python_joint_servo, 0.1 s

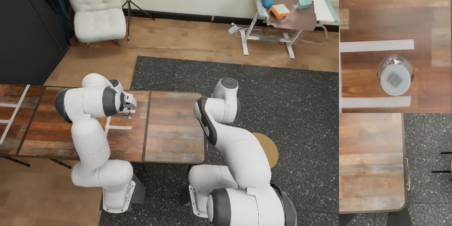R joints -1 -37 0 -160 1 121 46, 326 -253 446, -2 2 -100, -4 -100 -2, 78. L joints 4 23 1 -140 -2 163 52, 479 296 199, 0 0 -100, -1 -100 0, 78. Camera -142 -31 1355, 46 1 -89, 4 -100 2
right.servo_j([-0.016, -0.653, -0.003, -2.786, 0.019, 2.114, 0.795])
right.gripper.move(0.078)
left.servo_j([0.075, 0.401, 0.020, -2.435, -0.033, 2.837, 0.916])
left.gripper.move(0.078)

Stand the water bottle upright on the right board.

left.servo_j([0.074, 0.492, 0.017, -2.355, -0.034, 2.845, 0.914])
